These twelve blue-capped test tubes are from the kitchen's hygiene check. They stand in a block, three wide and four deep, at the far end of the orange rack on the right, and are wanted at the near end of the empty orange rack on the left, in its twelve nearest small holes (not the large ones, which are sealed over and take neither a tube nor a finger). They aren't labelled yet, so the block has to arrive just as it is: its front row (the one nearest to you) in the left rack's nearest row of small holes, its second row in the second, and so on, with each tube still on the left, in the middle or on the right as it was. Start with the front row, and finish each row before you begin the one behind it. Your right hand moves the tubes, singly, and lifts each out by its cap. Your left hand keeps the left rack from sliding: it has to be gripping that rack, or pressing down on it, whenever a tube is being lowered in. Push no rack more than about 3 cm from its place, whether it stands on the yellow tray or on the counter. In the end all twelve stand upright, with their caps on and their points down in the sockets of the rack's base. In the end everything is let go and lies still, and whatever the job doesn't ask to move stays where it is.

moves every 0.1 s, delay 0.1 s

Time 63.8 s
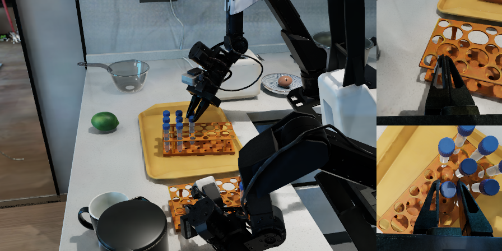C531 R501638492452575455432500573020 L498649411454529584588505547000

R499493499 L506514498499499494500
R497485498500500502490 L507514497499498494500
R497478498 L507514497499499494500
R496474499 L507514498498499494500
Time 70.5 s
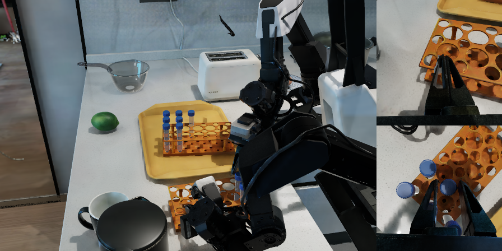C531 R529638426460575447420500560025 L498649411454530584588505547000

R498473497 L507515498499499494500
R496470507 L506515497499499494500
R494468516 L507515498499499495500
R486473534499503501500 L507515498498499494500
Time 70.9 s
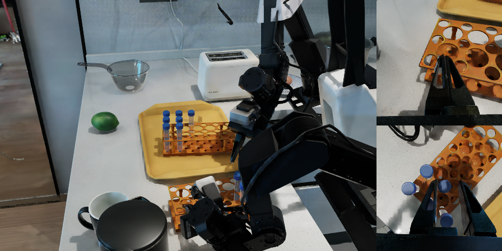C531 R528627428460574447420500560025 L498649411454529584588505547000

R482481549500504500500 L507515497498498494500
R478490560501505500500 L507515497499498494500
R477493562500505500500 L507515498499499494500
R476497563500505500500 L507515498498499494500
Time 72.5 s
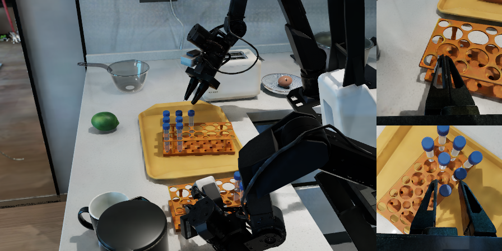C531 R500629501451575454432500573025 L498649412454529584588505547000

R501509500 L507515497498499494500
R500504500 L507514498499499494500
L507514498499499494500
L507515497499499494500
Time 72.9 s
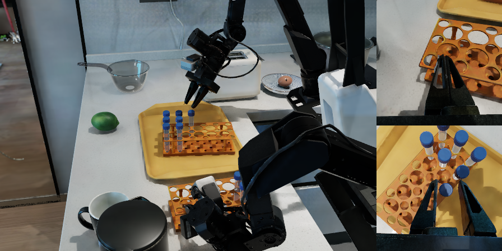C531 R500631501452575455432500573025 L498649411454530584588505547000

L507515497499499494500
L507515498499499494500
L507515498499499494500
L507515497499499494500
L507515498499499494500
R501507500 L507515498499499494500
R501514500 L507515498499499494500
R503518501 L507515498499499494500
R502517501 L507515498499499494500
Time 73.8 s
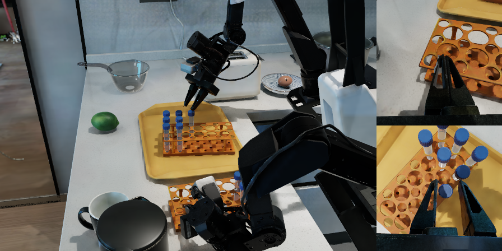C531 R500635501451575454431500573025 L498649411454530584588505547000

R501512500 L507515498499499495500
R501509500 L507515498499499495500
R501504500500500499486 L507515497498499494500
R501502500500500499486 L507515497498499494500
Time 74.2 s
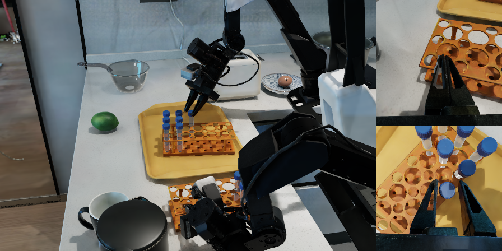C531 R500639501452575455431500573020 L498649412454529584588505547000

R500500500500500500491 L507515498499498494500
R501500500500500500491 L507515498499498494500
R501500500500500500491 L507515497498499494500
R499492500 L507515498498499494500
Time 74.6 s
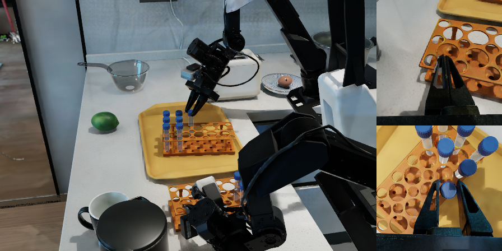C531 R500639501452575454431500573020 L498649411454529584588505547000

R497484499500500502490 L507515498499499493500
R497477499 L507514498499499494500
R497474499 L507515498498499494500
R497471500 L507515498498499494500
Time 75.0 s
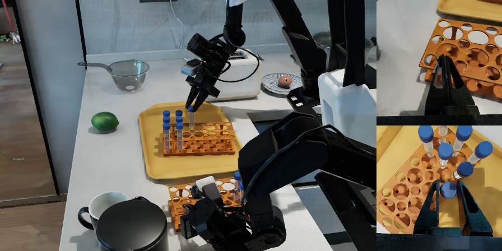C531 R500633501452575454431500573020 L498649411454529584588505547000

R497470500499500502490 L507514497499498494500
R500466492 L507514498499499494500
R505463486500499501490 L507514498498499494500
R512465469500498500490 L507514498499499494500
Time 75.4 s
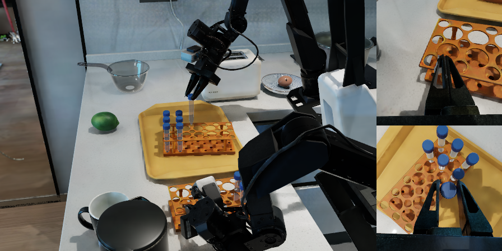C531 R501623501452575455431500573020 L498649411454529584588505547000

R517469456499497500490 L507514498499499494500
R523477441499494501490 L507515498499499494500
R525481434499494501490 L507515497499499494500
R528488429498493501490 L507515497499499494500
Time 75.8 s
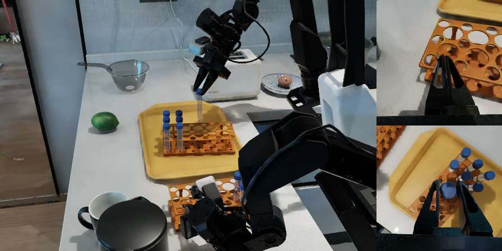C531 R508613481453575454429499571020 L498649411454529584588505547000

R528493428499493500490 L507515498499499494500
R529500428499493500490 L507515498499499494500
R529503427499493500490 L507515498499499494500
R527507435499493500490 L507515498499499494500
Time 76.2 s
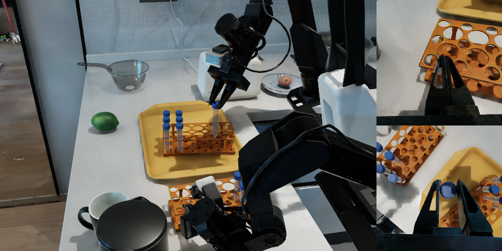C531 R517611459456575451425499566020 L498649411454529584588505547000

R524508442499494500490 L507515497499499494500
R517512456499497500490 L507515498499499494500
R514515465499497500490 L507515498499499494500
R508518482 L507515498499499494500
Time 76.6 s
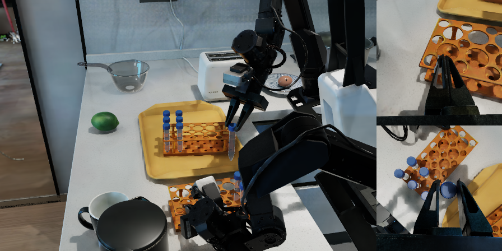C531 R525615439459575448421500561020 L498649411454529584588505547000

R504519492 L507515498499499494500
R501515498 L507515498499499494500
R501513500 L507515498499499494500
R501508500 L507515498499499494500
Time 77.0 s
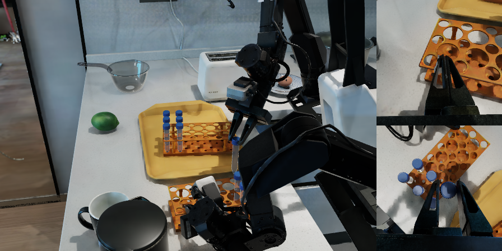C531 R527621435460574446420500560020 L498649411454529584588505547000

R501506501 L507515498499499494500
R500503500 L507515498499499494500
L507515498499499494500
L507515498499499494500
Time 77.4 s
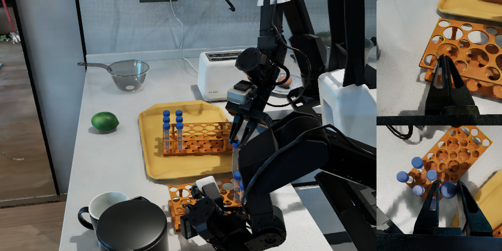C531 R527623435460574446420500560020 L498649411454529584588505547000

L507515498499499494500
L507515497499499494500
L507515498499499494500
L507515498499499494500
L507515498499499494500
R499501500 L507515498499499494500
R499503500501500500490 L507515497499499494500
R499508500 L507515498499499494500
R500512500 L507515498499499494500
R500515501 L507515498499499494500
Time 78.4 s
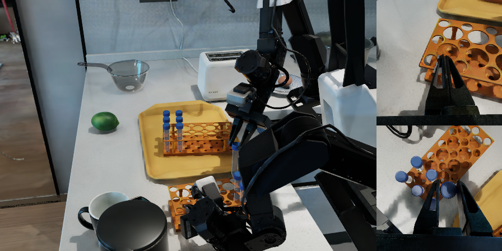C531 R526625435459574447421500561020 L498649411454529584588505547000

R501518501 L507515498499499494500
R500520501 L507515498499499494500
R501521501 L507515497499499494500
R501520501 L507515498499499494500
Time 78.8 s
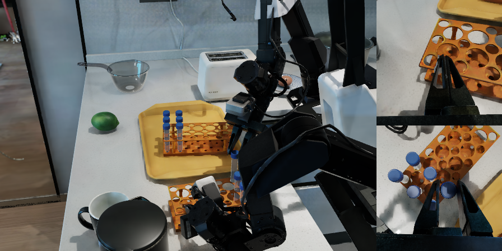C531 R526632435459574447421500561020 L498649411454529584588505547000

R500518500 L507515498499499494500
R499514500 L507515498499499494500
R500511500 L507515497499499494500
R500506500 L507515498499499494500
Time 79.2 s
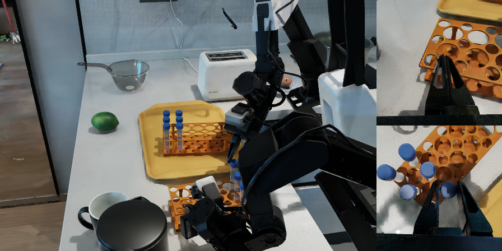C531 R526637435459574447421500561020 L498649411454529584588505547000

R500502500 L507515498499499494500
L507515497499499494500
L507515497499499494500
L507515497499499494500
L507515498499499494500
L507515498499499494500
L507515498499499494500
R500500500500500500514 L507515497499499494500
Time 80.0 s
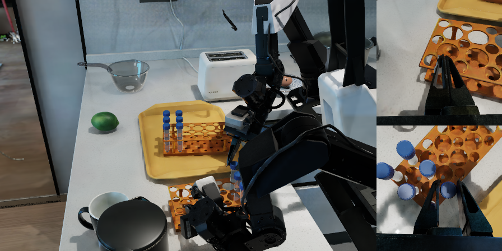C531 R526639435460575447420500561020 L498649411454529584588505547000

R500500500500501500505 L507515498499499494500
L507515498499499494500
L507515498499499494500
L507515498499499494500
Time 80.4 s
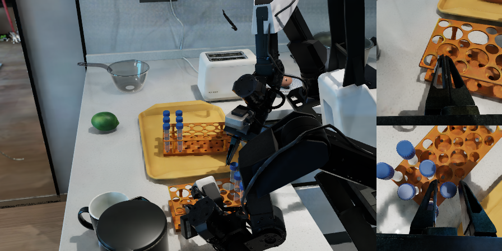C531 R526639435460575447420500561025 L498649411454529584588505547000

L507515498499499494500
L507515497499499494500
R500493499 L507515498499499494500
R499486498499500501500 L507515498499499494500
R499479498 L507515498499499494500
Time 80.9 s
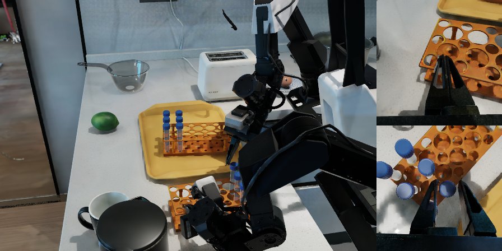C531 R526638436460575448421499561025 L498649411454529584588505547000

R498474498 L507515498499499494500
R494471507 L507515497499499494500
R488470516499502500500 L507515498499499494500
R478475531499503499500 L507515498499499494500
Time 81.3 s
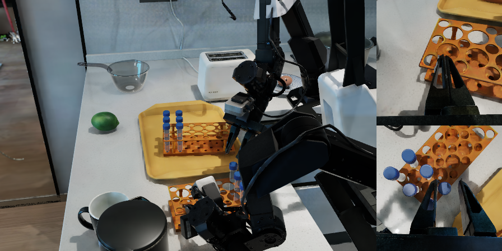C531 R525628438459575448421500561025 L498649411454529584588505547000

R469482542500505499500 L507515497499499494500
R461490554501507500500 L507515498499499494500
R460495559501506500500 L507515498499499494500
R458500563501507500500 L507515497499499494500
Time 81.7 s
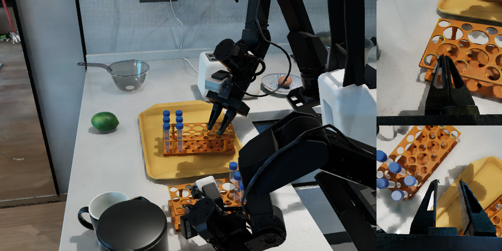C531 R513623452457574449424500565025 L498649411454529584588505547000

R457502562501508500500 L507515498499499494500
R463507555501507500500 L507515498499499494500
R467510548501506499500 L507515498499499494500
R475513535500504500500 L507515498499499494500
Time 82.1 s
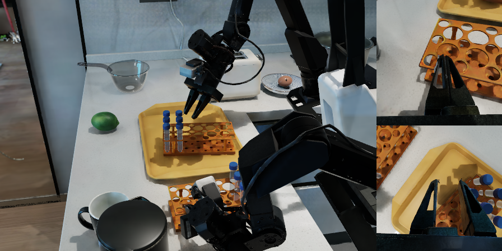C531 R497624475452575453430500571025 L498649411454529584588505547000

R481517527500503500500 L507515497499499494500
R491518514 L507515498499499494500
R497517507 L507515498499499494500
R501512501 L507515498499499494500
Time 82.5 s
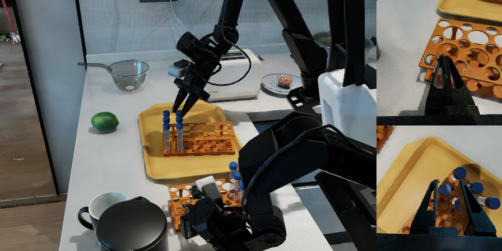C531 R491629482451574455432499573025 L498649411454529584588505547000

R502509500 L507515498499499494500
R501505500 L507515498499499494500
R501503500 L507515497499499494500
L507515498499499494500
